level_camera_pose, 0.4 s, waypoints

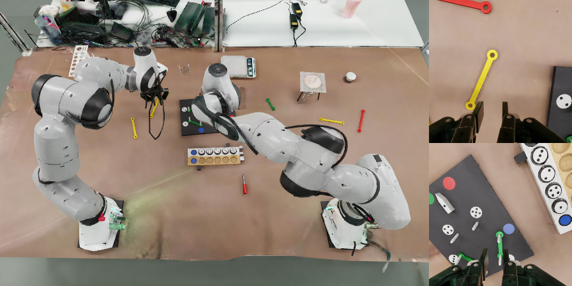R -44 1137 731, -14 98 11, -42 4 -91, 23. L -289 1207 841, 1 100 -1, 99 -1 16, 28. Camera 1286, 0 89 45, 100 0 0
R489784433486598511458504409023 L428802460501600499599499516028

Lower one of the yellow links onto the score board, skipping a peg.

L419801460500600500598500478033
